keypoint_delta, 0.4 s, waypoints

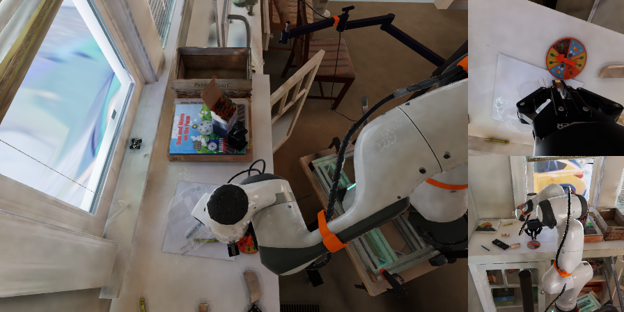R -12 723 100, 0 100 0, 21 0 -98, 16. Camera 744, 0 89 45, 100 0 0

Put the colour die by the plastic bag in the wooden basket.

R501467509505499484498499516
